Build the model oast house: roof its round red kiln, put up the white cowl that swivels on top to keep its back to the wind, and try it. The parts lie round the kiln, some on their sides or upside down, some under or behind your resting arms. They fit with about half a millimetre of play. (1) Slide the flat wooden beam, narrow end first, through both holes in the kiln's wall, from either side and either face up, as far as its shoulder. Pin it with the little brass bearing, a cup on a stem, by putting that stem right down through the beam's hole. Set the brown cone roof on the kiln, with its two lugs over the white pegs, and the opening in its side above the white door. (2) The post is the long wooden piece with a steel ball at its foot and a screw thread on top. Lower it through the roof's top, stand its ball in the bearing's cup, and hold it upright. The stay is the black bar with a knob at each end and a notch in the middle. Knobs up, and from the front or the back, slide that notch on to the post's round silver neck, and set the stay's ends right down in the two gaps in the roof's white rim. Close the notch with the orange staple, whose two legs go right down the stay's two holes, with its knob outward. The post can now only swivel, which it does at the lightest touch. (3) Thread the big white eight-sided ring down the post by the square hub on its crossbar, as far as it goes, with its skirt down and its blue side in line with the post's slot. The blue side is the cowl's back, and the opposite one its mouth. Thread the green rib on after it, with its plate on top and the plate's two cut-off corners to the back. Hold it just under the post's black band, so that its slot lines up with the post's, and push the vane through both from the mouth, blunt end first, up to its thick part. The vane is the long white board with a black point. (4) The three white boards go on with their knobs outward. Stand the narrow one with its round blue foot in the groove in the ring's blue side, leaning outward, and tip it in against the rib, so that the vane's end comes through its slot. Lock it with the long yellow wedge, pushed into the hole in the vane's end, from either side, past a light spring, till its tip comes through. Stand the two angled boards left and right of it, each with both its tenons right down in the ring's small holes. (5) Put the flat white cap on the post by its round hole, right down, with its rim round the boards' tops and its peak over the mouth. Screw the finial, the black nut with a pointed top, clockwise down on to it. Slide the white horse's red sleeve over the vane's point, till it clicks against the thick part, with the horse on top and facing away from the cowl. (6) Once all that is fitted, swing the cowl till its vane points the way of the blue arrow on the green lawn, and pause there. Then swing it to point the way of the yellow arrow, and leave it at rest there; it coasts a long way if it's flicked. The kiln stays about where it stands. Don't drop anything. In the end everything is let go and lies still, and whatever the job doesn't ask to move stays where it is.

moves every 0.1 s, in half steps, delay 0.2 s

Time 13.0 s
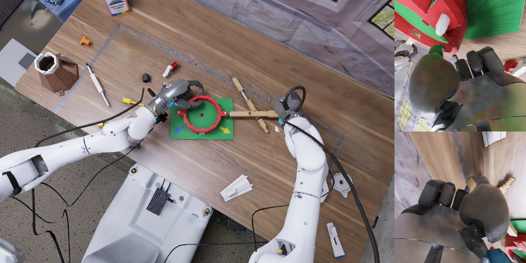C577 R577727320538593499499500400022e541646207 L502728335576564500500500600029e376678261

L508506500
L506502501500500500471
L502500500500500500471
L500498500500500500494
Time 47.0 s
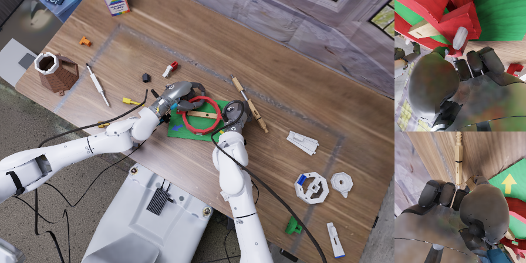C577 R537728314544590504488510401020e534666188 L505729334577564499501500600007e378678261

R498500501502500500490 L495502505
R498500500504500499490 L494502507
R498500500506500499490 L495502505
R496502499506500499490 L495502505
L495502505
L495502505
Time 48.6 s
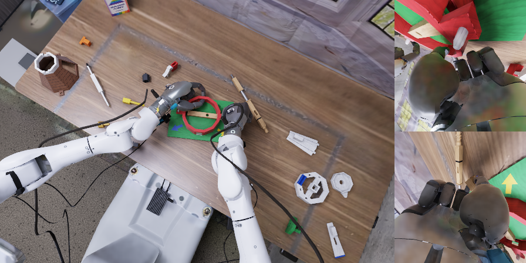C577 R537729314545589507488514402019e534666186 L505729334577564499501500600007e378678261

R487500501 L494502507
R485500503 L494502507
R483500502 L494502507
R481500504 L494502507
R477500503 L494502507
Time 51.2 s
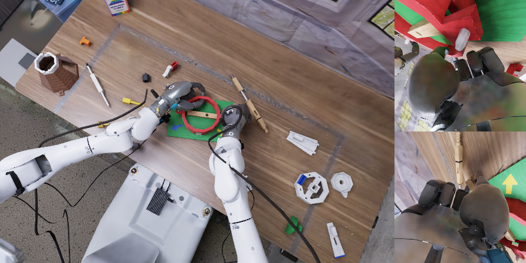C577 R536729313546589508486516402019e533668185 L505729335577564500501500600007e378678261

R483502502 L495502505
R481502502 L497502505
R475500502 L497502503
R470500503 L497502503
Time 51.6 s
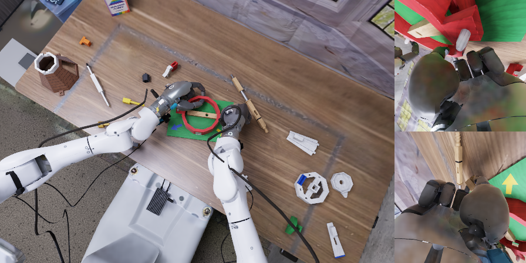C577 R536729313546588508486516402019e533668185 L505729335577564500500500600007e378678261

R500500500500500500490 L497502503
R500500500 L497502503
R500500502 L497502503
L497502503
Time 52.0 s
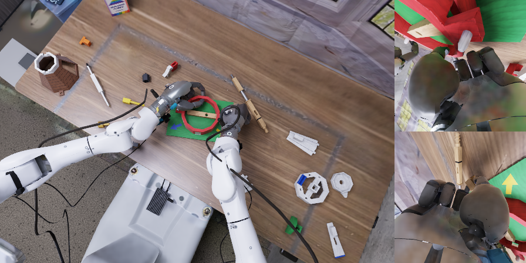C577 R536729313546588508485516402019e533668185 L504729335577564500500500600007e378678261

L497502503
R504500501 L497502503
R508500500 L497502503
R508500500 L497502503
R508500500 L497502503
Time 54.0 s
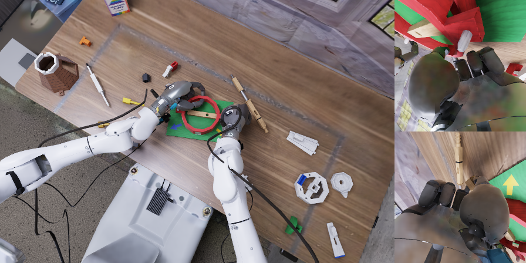C577 R536729313546588511485519403018e533668184 L504729335577564500500500600007e378678261

R500500500 L497502503
L497502503
L497502503
L497502503
R502500500 L497502503
R504500499 L497502503
R504500499498500501490 L497502503
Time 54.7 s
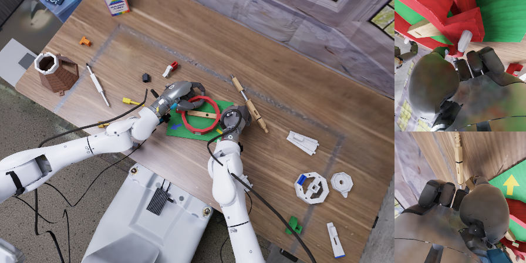C577 R536729313546588512486521403018e533668183 L505729335577564500500500600007e378678261

R506500499 L497502503
R506500499498500501490 L497502503
R500500500497500503490 L497502503
R496502501497498505490 L497502503
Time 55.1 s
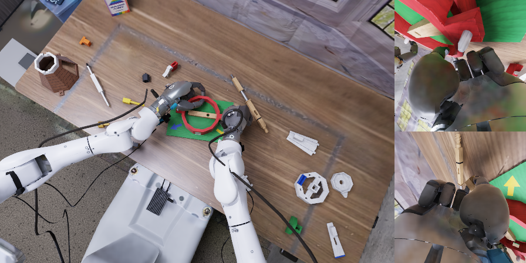C577 R538729313546588511485520403018e533668183 L505729335577564500500500600007e378678261

R491502502497498505490 L497502503
R493500503 L497502503
R493500503 L497502503
R491500502 L497502503
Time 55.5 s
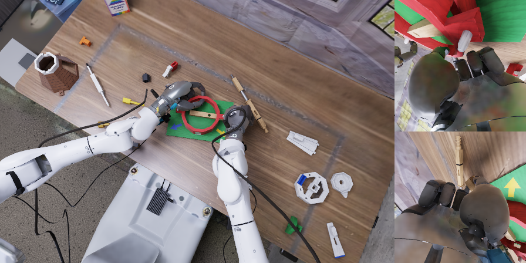C577 R538729313544589509485517403018e534667183 L505729335577564500500500600007e378678261

R491500502 L497502503
R492500500 L497502503
R492500500 L497502503
R494500501 L497502503
R494500501 L497502503
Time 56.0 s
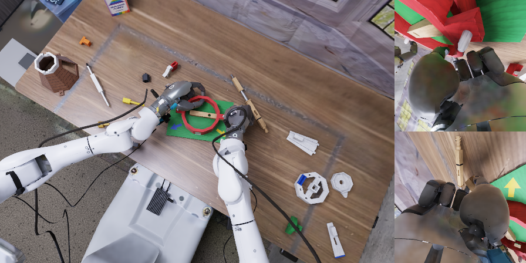C577 R538729313544590509485517403018e534667183 L505729335577564500500500600007e378678261

R496500501 L497502503
R496500501 L497502503
L497502503
R496500501 L497502503
R494500501 L497502503
R494500501 L497502503
R496500501 L497502503
R496500501 L497502503
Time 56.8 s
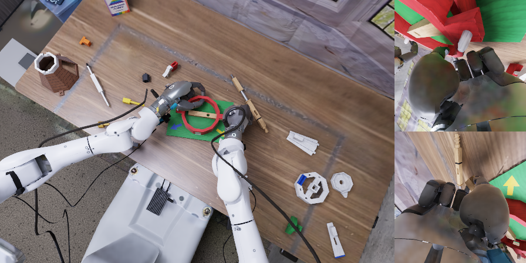C577 R537729313543590509485517403018e533667184 L505729335577564500500500600007e378678261

R494500501 L497502503
R494500501 L497502503
R494502501 L497502503
R494502501 L497502503
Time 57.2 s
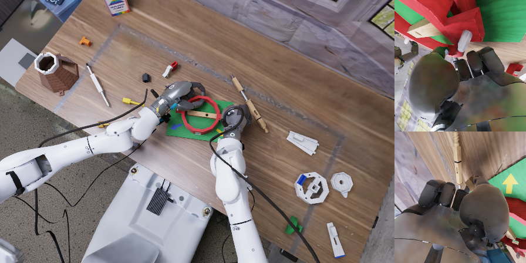C577 R536729313543590509485517403018e533668184 L505729335577564500500500600007e378678261

R494502499 L497502503
R500500500 L497502503
R500500500 L497502503
L497502503
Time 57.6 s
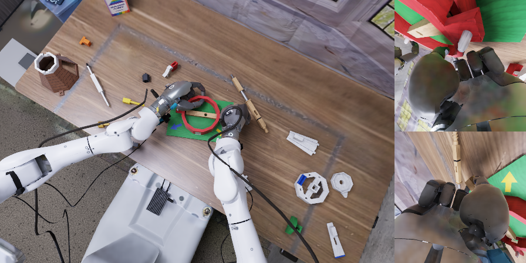C577 R535729313543590509485517403018e533668184 L505729335577564500500500600007e378678261

L497502503
L497502503
R502502500 L497502503
R501502502 L497502503
L497502503
R502502500 L497502503
R502502499 L497502503
L497502503
R500500498 L497502503
R500500500 L497502503
L497502503
R498502500 L497502503
R496502499 L497502503
R500500500 L497502503
hold
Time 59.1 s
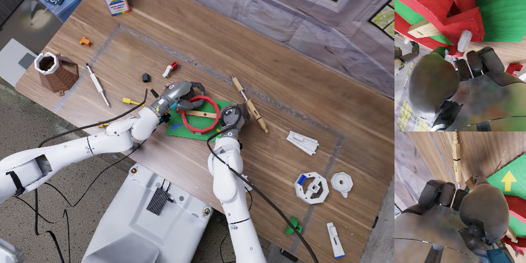C577 R534729314543590509485517403018e532668185 L504729335577564500500500600007e378678261

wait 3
R500502502
hold
R498502500
hold
R499500498
R498500500
R498498500
hold
R498500500
R496500501
R494500501
R491500502
R489500502
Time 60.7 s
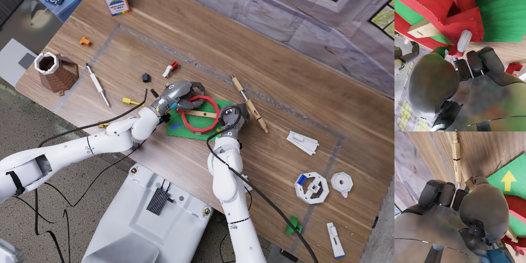C577 R534729314543590509485517403018e532668185 L504729335577564500500500600007e378678261

R487500501
R485500503
R483500502
R479500503
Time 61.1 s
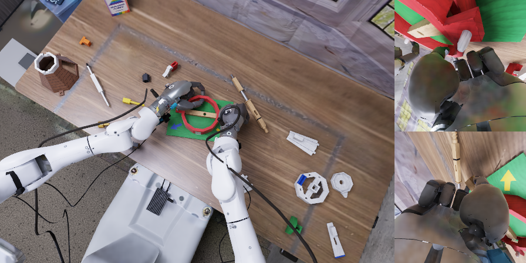C577 R534729314544589509484517403018e532669185 L504729335577564500500500600007e378678261

R477500503
R472500504
R472500504
R500500500500500500490
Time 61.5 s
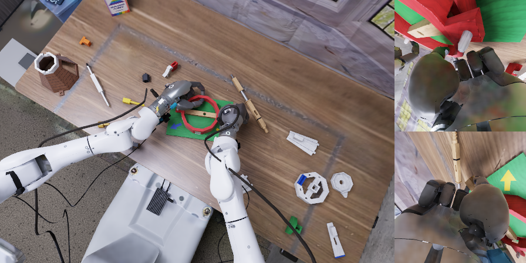C577 R534729314544589508483517403018e532669185 L504729335577564500500500600007e378678261

hold
hold
hold
R498500501
R497500503
R497502503
R500500500
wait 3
R504500499
R509500498
R509500498
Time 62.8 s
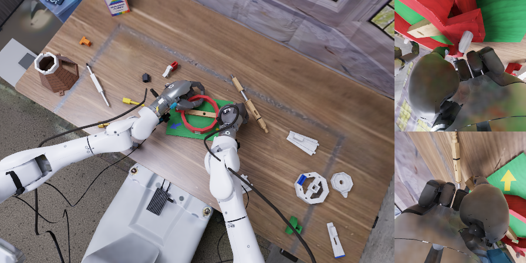C577 R534729314544589509484517403018e532669186 L504729336577564500500500600007e378678261

R508500500
R506500499
R506500499
R506500499
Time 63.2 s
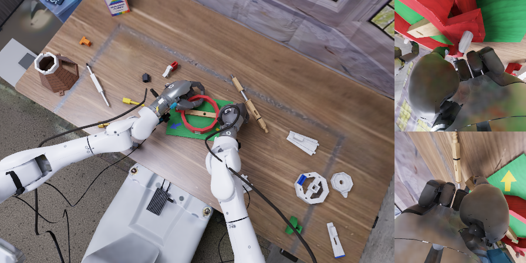C577 R534729314544589509484517403018e532669185 L504729336577564500500500600007e378678261

R506500499
R504500499
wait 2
R502502500500500502490
R502504500501498504490
R500504500501498504490
R500504500501498506490
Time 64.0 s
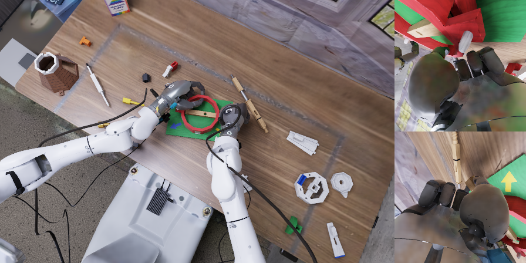C577 R534729314543590509484517403018e532668185 L504729336577564500500500600007e378678261

hold
hold
hold
hold
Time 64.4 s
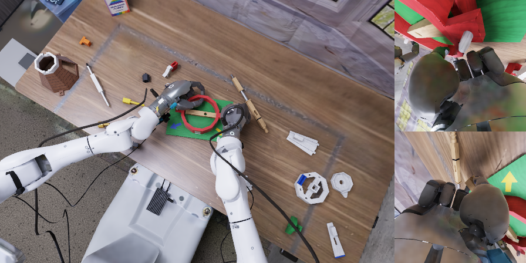C577 R535729314541591509484517403018e533668185 L504729336577564500500500600007e378678261

R496502499
R492502500
R490500500
R487500501
R485500501
R484502500
R481500502
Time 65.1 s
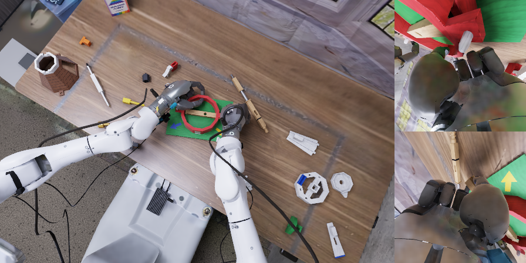C577 R534729314541591509484517403018e532668185 L504729336577564500500500600007e378678261

R477500503
R477500503
R477500503
R479502501
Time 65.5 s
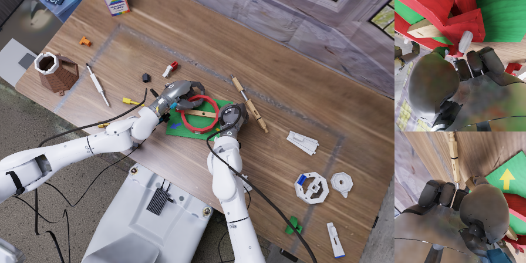C577 R532729314541591509484517403018e532669185 L504729336577564500500500600007e378678261

R479502503
R477502503
R477502503
R479500501
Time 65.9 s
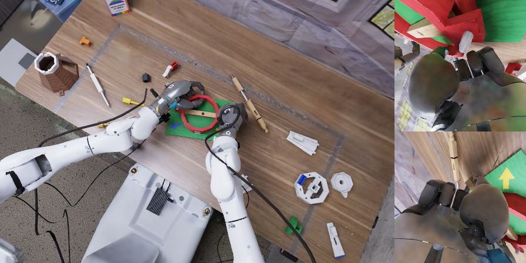C577 R531729315541591509484517403018e531669185 L504729336577564500500500600007e378678261

R485500501
R485500501
R485502501
R485502501
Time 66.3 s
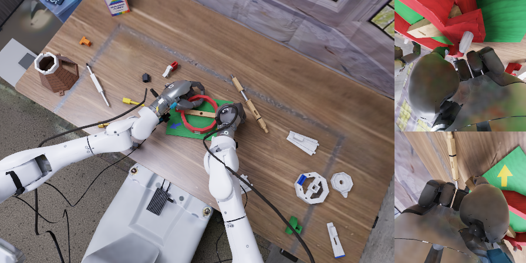C577 R530729315541591509484517403018e531669186 L504729336577564500500500600007e378678261

R487502501
R489502502
R492502500
R494500501
R494500501
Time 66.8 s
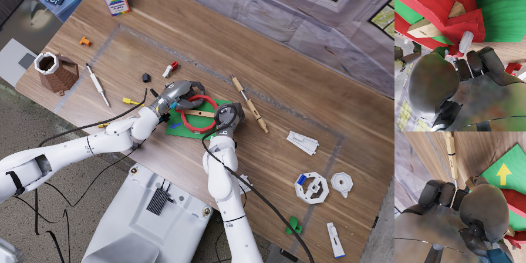C577 R530729315541591509484517403018e531670186 L504729336577564500500500600007e378678261

R494500501
R496500501
R496500499500500500514 L500500498500500500517
R498500500 L500500500500500500517
R498502500500500500520 L500500500500500500512
R508502500500502500510 L504490499
R513500499 L506490499
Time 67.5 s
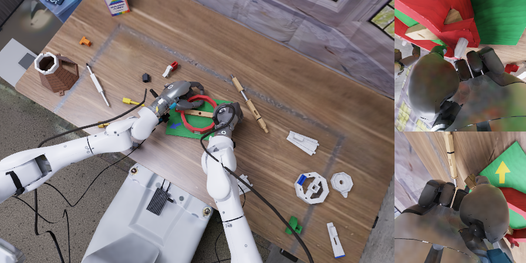C577 R528729315540591510485517403030e530670186 L503731336576565500499500600019e378678261

R515500499 L504492499
R515500499 L504494501
R515500499 L502494500
R513500499 L502496500
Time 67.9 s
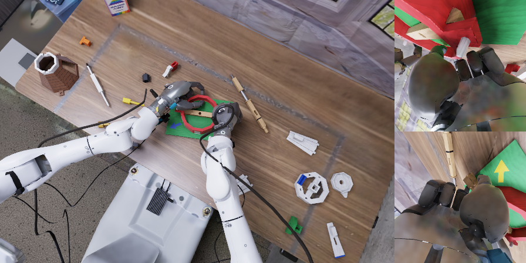C577 R527729315540591510485517403034e530670186 L504730335576565500500500600019e378678261

R511498498
R506500499
R504500499
hold
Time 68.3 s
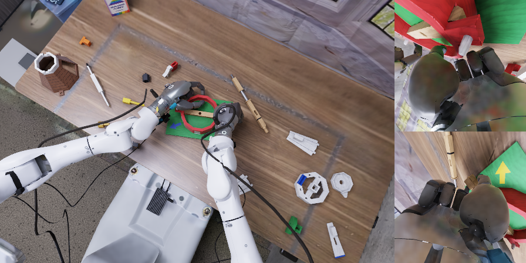C577 R529729315540591509484517403034e530670186 L504730335576565500500500600019e378678261

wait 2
R494486499 L484486500
R488474497 L467472501
R482460500 L445466500
R480454499 L434468493
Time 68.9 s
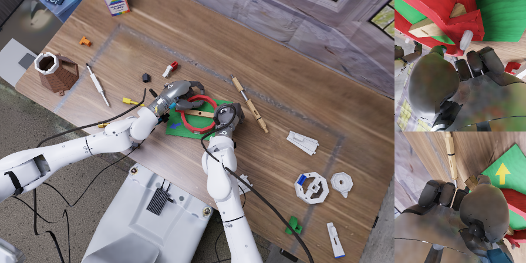C577 R528727314540591509484517403034e531669186 L502726335577564500500499600019e374678260

R481454502 L436472491499500504500
R489472504 L435480487
R495488503 L430482484499500504500
L424488480
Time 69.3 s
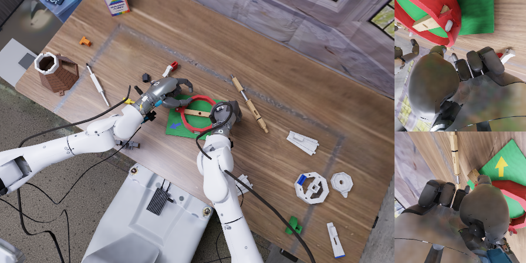C577 R525721314540591509484517403034e531669186 L490720334576565500500499600019e362676259

L452496487
R498496501 L452496487499500504500
R498496501 L438494484
L424492484501498506500
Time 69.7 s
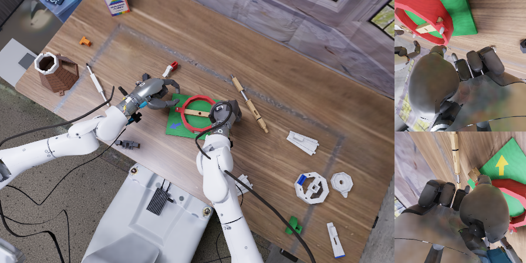C577 R525721314540591509484517403034e531669186 L479718331575566500500500600019e351672256

L449498488
L452498487500500502506
L438496484500500502506
L422498484501500506500
